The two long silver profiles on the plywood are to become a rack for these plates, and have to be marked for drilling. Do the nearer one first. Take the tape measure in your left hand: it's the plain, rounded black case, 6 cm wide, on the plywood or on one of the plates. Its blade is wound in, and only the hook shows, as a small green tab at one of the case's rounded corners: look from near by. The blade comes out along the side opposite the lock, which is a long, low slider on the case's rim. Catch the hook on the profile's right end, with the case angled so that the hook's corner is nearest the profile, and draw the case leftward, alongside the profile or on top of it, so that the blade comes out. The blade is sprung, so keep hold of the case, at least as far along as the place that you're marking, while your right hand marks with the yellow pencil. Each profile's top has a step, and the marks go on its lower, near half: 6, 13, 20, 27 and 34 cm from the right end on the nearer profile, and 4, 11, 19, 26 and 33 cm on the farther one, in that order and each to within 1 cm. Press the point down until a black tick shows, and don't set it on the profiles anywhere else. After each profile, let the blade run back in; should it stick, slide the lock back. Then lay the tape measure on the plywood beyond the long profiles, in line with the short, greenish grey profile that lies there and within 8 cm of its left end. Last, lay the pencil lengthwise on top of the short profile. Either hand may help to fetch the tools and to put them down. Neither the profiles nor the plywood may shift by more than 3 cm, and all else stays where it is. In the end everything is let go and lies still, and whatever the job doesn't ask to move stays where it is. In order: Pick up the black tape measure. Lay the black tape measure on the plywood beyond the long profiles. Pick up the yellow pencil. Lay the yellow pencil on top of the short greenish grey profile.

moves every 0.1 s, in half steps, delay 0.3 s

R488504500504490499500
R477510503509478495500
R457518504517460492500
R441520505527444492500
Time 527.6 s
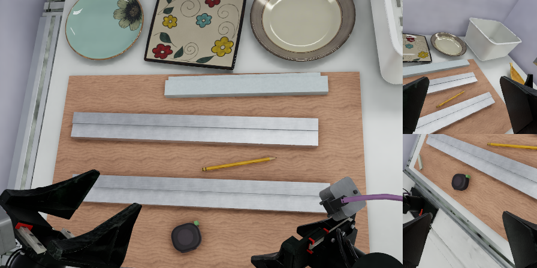C572 R499662253432546557573554543094 L446626270553490584576462448094

R428516510535432493495
R420512510541424496495
R413504511545416499493
R409490513548412501500
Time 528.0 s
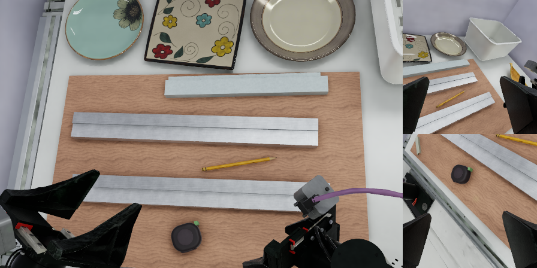C572 R494668252426550546567549556094 L446626270553490584576462448094

R404474518552410506495
R405472516553410508500
R407484513552410506500
R414496509548410503500
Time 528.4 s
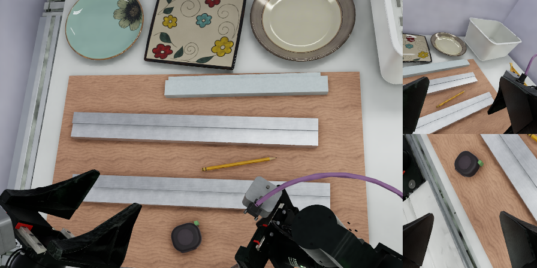C572 R484677252418553522545537581087 L446626270553490584576462448094

R417510504545412499495
R419524498541414496495
R422546495535422497495
R425564489529430496500
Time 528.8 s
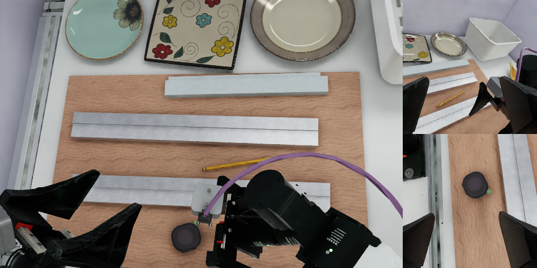C572 R470678255414551498509519598084 L446626270553490584576462448094

R439570489521448497500
R451566493514464500500
R471532494508476503500
R480500499505486507500
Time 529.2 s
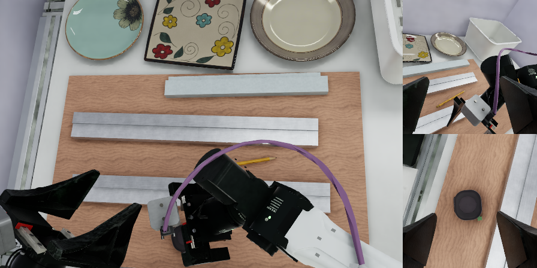C572 R458687257420557478476504597079 L446626270553490584576462448094

R484478502504490511500
R484472502502492510500
R486474502502492510500
R486474502502492510500
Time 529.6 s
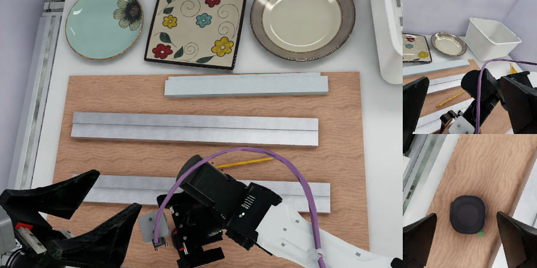C572 R455697255425560472467503594079 L446626270553490584576462448094

R488478502501494508500
R494486501
R498494500
hold
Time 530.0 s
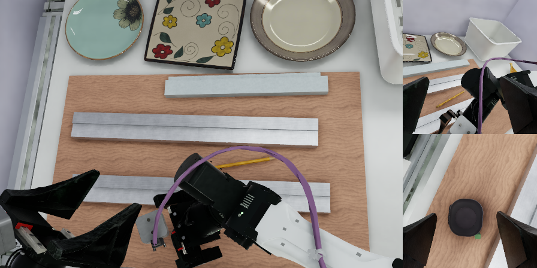C572 R453694255424558471464500593079 L446626270553490584576462448094

R504504501
R504504503
R504504503
R502504502
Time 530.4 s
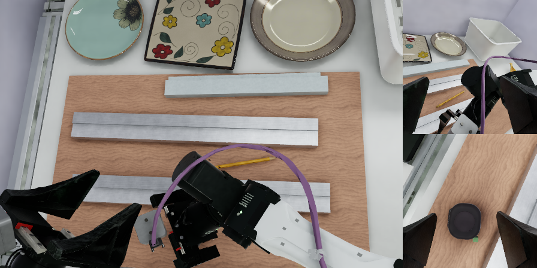C572 R452693255423556469463499593079 L446626270553490584576462448094

R502502502
hold
R502502502
hold
R504522501
R505540497500498500500
R505554497
R507566495
R509568493
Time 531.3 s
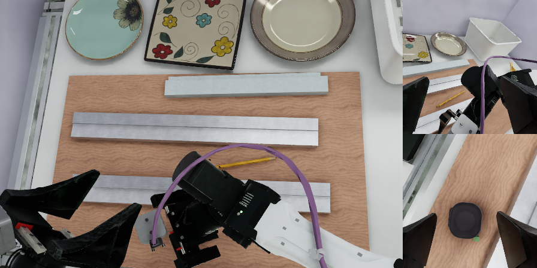C572 R452693255423557469463500593079 L446626270553490584576462448094

R505560495
R503540496
R503524496
R503514494
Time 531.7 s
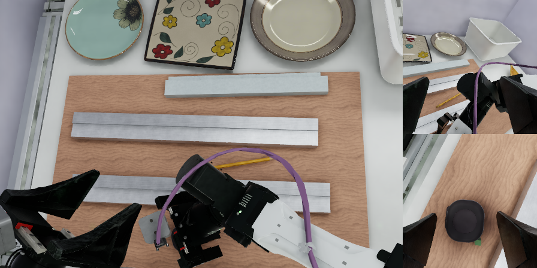C572 R453701255424557469463501593079 L446626270553490584576462448094

R505512495
R505514493
R507514493
R507512493
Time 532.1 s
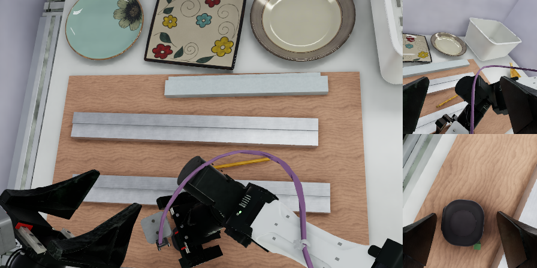C572 R452703255424557469463500593079 L446626270553490584576462448094

R503506496
R500500498502498500460
R498498500502500500460
R500500500500500500471
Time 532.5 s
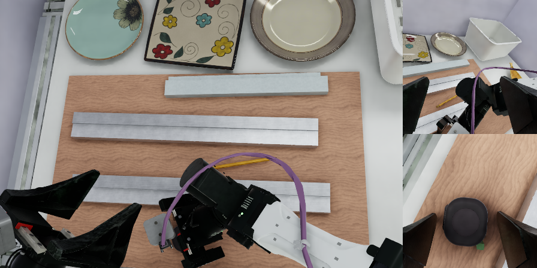C572 R453705254424557469462500593079 L446626270553490584576462448094

R500500500500500500485
R500500500500500498484
R500500500500500498484
hold
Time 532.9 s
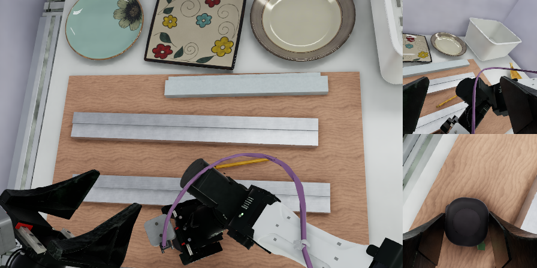C572 R453705254424557469462500592055 L446626270553490584576462448094

hold
R500470500
R500442500
R509420507488508502490
R516398515475518506490
R524380530458532514490
R530366541442542522490
R537366540427548526490
R539376534419550526490
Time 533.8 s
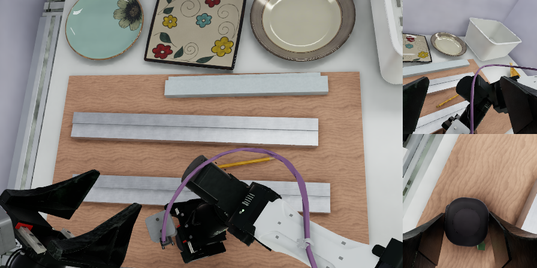C572 R456702255425558467466508594055 L446626270553490584576462448094

R538382530417550528490
R538382532417550530490
R541382538418550532490
R544380547420550533490
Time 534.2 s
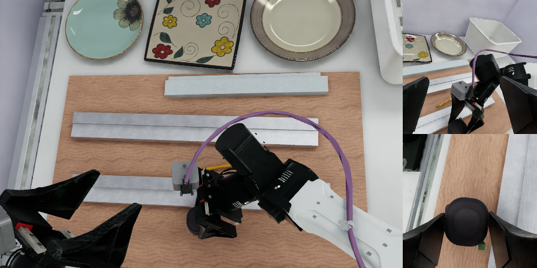C572 R464692263414544474491537592055 L446626270553490584576462448094

R549388554422552533490
R554394557424552533490
R560404559425552531490
R563408564427552532490
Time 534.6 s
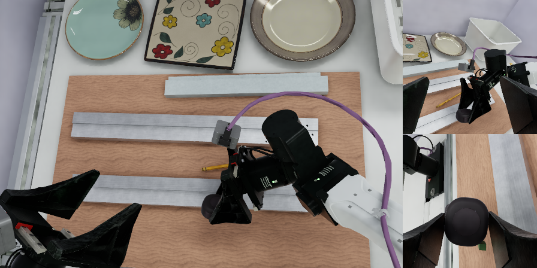C572 R473685270405529486512572568055 L446626270553490584576462448094

R567412569427552532490 L525518510500508500500
R568416571429554530490 L548538519500516500500
R570420573429556528490 L584570537500526500494
R571422577429558526490 L607586552502532498494
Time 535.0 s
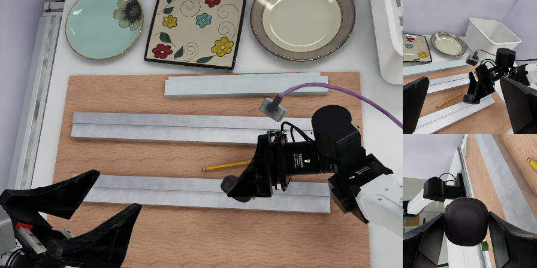C572 R483681279402519504519594529055 L446626270553490584576462448094

R568426575434556525490 L619586558507536497492
R564432570436554523490 L623570559515536492500
R554442559448546521490 L623548555522538487494
R544452547455540516490 L626530547529540482500
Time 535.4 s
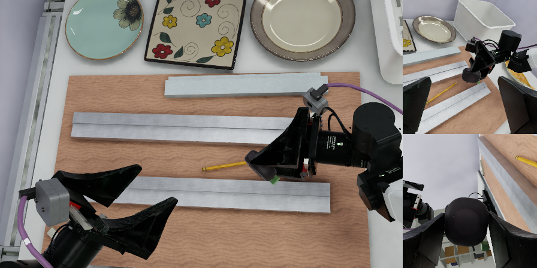C572 R495677289404517523514598486055 L459642275565499576569459440089

R528460532472528512490 L623512542533536479500
R515466520485518508490 L617498540534532477500
R508468511495512505490 L604468536536524475500
R505468509501510504490 L593446542536516475500
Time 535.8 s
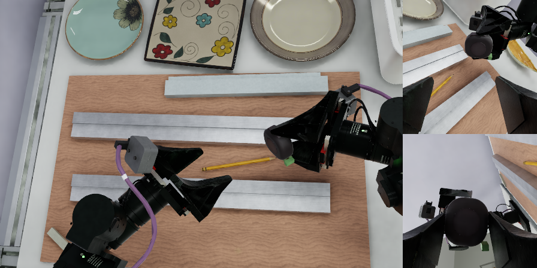C572 R502673297409519537502591459055 L478666286577509564560456433082

R505466509503508505490 L560428529534508477500
R505464509505508505490 L534430515527504482500
R503466507507506505490 L514440504520502485500
R503474507506504503490 L510450503516502488500
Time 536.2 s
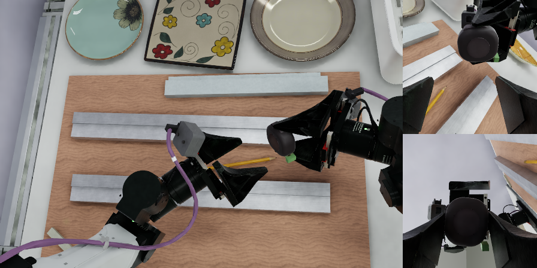C572 R503673298410521539500588453055 L492674292584503555551457425082

R501486504506504501490 L510456501514502490500
R501496504 L510460503511502492500
L508466503511502494500
L506474501507502495500
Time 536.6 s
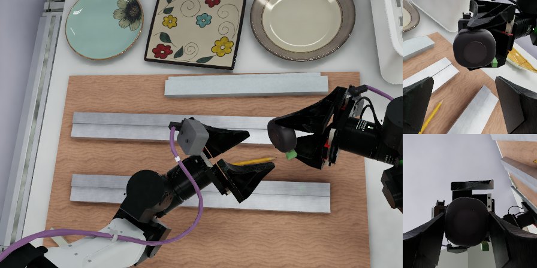C572 R504669298411519542497589454055 L494671293584497554548459422082

L504486499
L502494498
hold
hold
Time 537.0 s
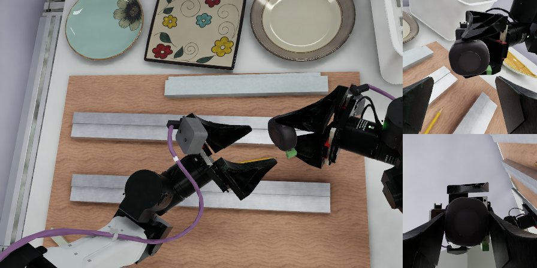C572 R504668299412518543496589455055 L495667293584492553547461420082

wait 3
L513492506498496502500
L530484515495494503500
L541484520495494505500
L541494526493492505500
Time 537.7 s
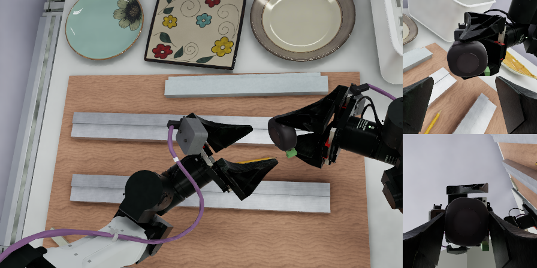C572 R504668299412518543496589455055 L496666293584491553546462420082

L532514529491492507500
L528528530491492509500
L519538525490494511500
L511548520490494511500
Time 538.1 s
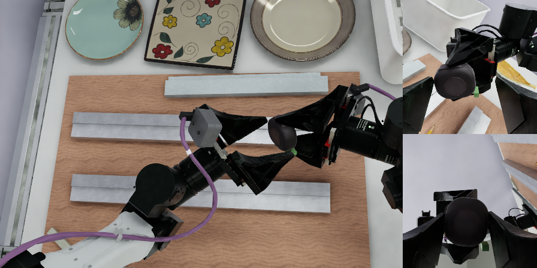C572 R504668299412518543496589455055 L503659295584488552545462419082

L502548512490494511500
L501544508493496509500
L501542508493496509500
L501540506493498509500
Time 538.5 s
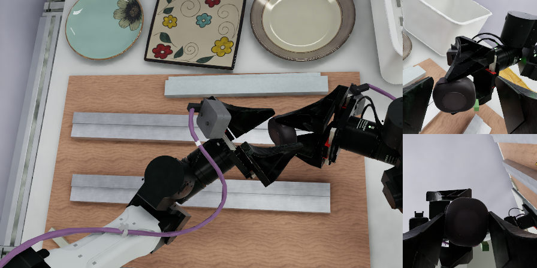C572 R504668299412518543496589455055 L505658297584489554546462420082

L501538506493498509500
L501526504495498507500
L500512502499498504460
L500502500502500500460
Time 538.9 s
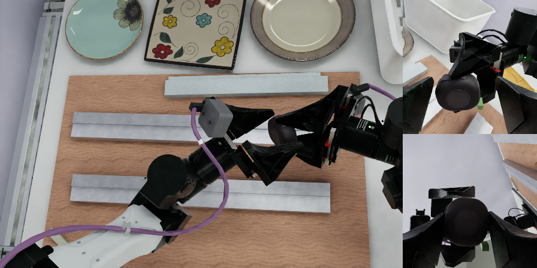C572 R504668299412518543496589455055 L505661298583492555548461421082

L500498500502500500466
L500498500502500500480
L500498500502500500480
L500498500502500500480
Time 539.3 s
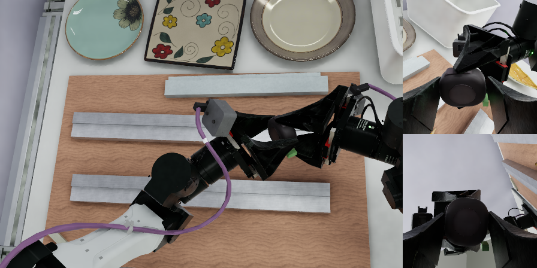C572 R504668299412518543496589456055 L505664298583495556549461423058

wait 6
R500502498498500502528
R500502498498498502528
R500502498498498500525
R500504498 L500490498
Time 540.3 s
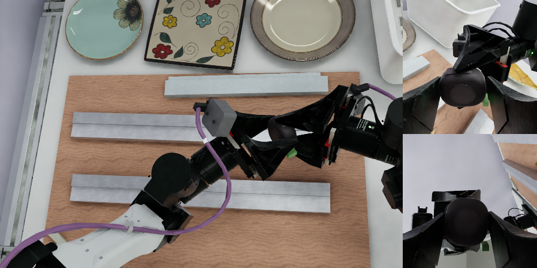C572 R504668299412518543496590456056 L505664298583495556550461422058

R500506500 L500486498499500494490
R500506500 L500486498499500494490
R500504500 L500486498499500494490
R526506502 L475480488
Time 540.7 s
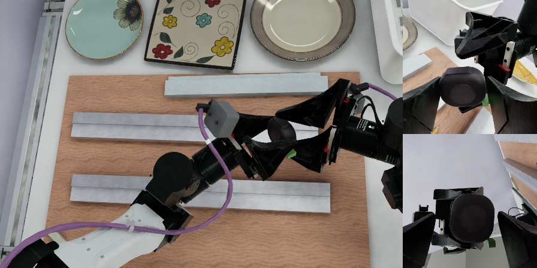C572 R504668299411517543496590457082 L505665299583496556551463422058

R552506502 L451474477
R546514517489504494500 L433490476496498514490
R526522530477506489500 L424502481494494529490
R471536546459508480500 L425526489488492551490
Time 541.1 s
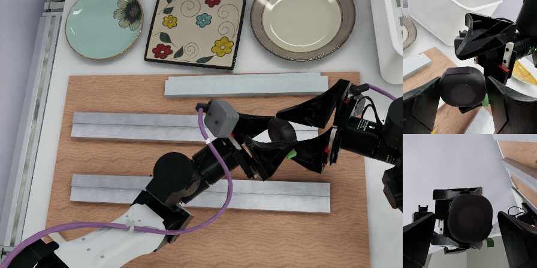C572 R505668299411518543496589455082 L505665298583497556550462423058

R435542571444512469500 L423564485482492568490
R413564572431518458500 L415594471474494581490
R409598557419522448500 L404598464471496587490
R426620523412526436500 L385586445473500587490
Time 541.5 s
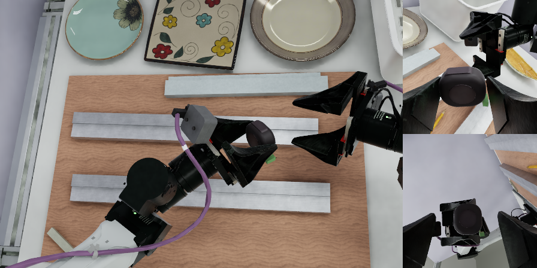C572 R510669305414526544497584446082 L495661295581505559556466425058

R441624499414526427500 L373572429473506587490
R463614466419524417493 L366562411472510583490
R478604442426520412493 L365556401470514580490
R499592413433514405469 L381550405472514569490
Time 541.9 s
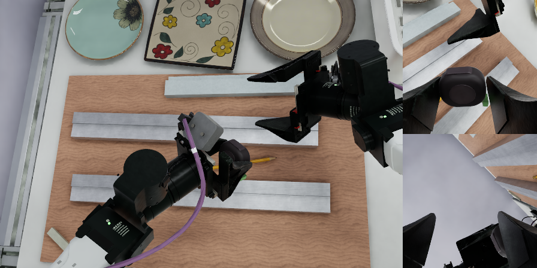C572 R494675314424554537509565424082 L484671290572539558568481429058

R518584393438510402474 L396544414473514559490
R535580388446508403460 L426534439480510541490
R547576388451504408475 L451522460486506526490
R551590415462504428480 L471510479492504515490
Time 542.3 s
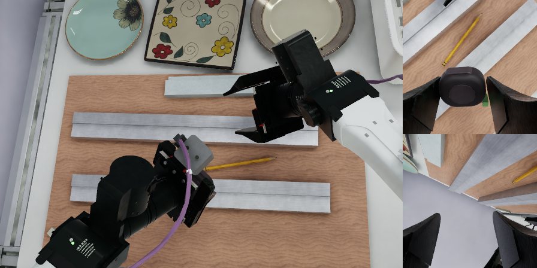C572 R485682310449584521522536409060 L468676279557565550568496427058

R549602441473504448495 L481502489495502507490
R546584464483506465500 L487496494497502506490
R537562479489506476500 L489494494
R524538489494504483500 L490494497
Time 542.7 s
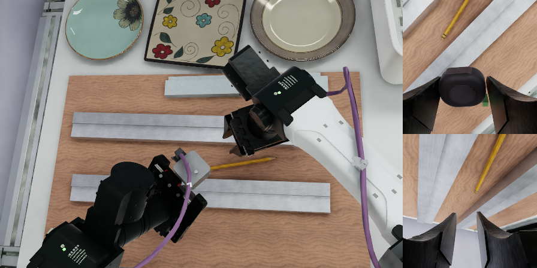C572 R484690297479598504531510405025 L462680273549575544566500425058

R519530495496504485500 L494496497
R517528494496504485500 L496500497
R517528494496502485500
R515526492496502487500
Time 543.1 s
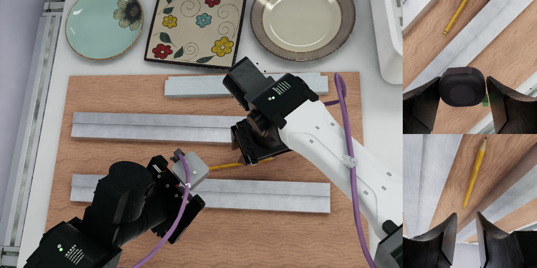C572 R487695295486599500530504405024 L460679273548577543566501425058

R511520492495500491500
R507510491497500495500
R503504492
R501502492
